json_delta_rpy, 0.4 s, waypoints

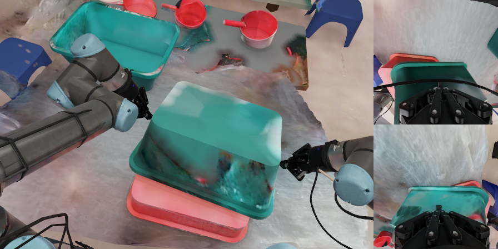R 441 -275 188, 15 47 -87, -95 31 0, 1. L 489 181 193, 6 -50 -86, 99 11 0, 0. Camera -6 1 956, 55 6 -84, 24 -97 9

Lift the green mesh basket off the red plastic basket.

{"right": {"position": {"x": 0.2, "y": 5.5, "z": -1.2}, "rotation": {"roll": 0.0, "pitch": -0.1, "yaw": 0.0}, "grip": 0.00}, "left": {"position": {"x": -1.2, "y": -4.4, "z": -1.2}, "rotation": {"roll": 0.1, "pitch": 0.1, "yaw": 0.0}}}
